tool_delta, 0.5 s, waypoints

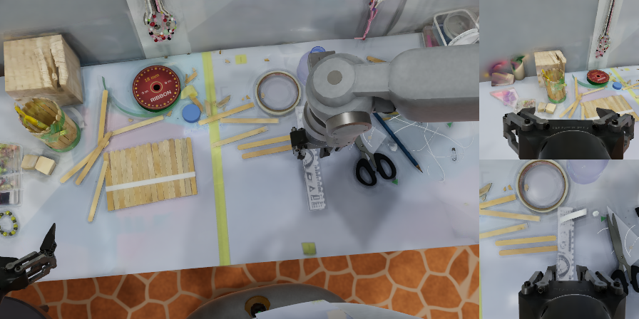R 129 976 296, 0 100 0, 99 0 11, 33. L -324 822 147, 5 57 82, 100 0 -6, 102. Camera 1004, 0 96 28, 100 0 0

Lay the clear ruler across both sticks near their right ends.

R481471506499500490489
